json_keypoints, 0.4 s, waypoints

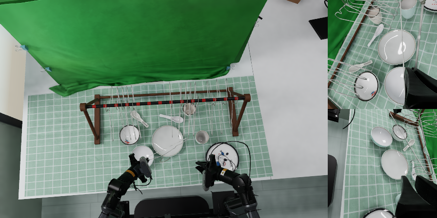R 202 -123 260, 37 66 -65, 89 -5 45, 16. L 243 121 217, 50 -49 -71, -86 -37 -35, 2. Camera 165 41 1524, 24 -2 -97, -7 -100 0
{"right": {"points": [157.3, -202.5, 338.2, 185.6, -122.4, 251.6, 217.6, -124.3, 267.8]}, "left": {"points": [183.3, 180.0, 302.1, 233.8, 116.6, 212.9, 253.0, 124.9, 220.7]}}

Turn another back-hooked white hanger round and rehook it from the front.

{"right": {"points": [213.5, -170.3, 324.9, 260.7, -114.4, 228.1, 287.8, -135.9, 235.3]}, "left": {"points": [230.4, 171.6, 315.2, 303.0, 137.3, 225.5, 313.2, 154.1, 229.5]}}
